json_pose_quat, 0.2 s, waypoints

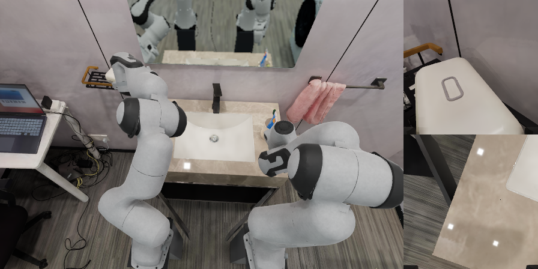R 349 -304 145, 6 -16 -98, 93 37 -1, 74. L 717 473 253, 51 70 -51, 75 -65 -14, 78. Camera -148 15 1136, 52 4 -85, 6 -100 -1
{"right": {"position": [0.349, -0.304, 0.145], "rotation": [0.070, 0.557, 0.826, -0.052], "gripper": 0.074}, "left": {"position": [0.717, 0.473, 0.253], "rotation": [0.261, -0.805, -0.327, -0.421], "gripper": 0.078}}

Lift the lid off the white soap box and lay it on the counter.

{"left": {"position": [0.718, 0.473, 0.253], "rotation": [0.262, -0.805, -0.327, -0.421], "gripper": 0.074}}
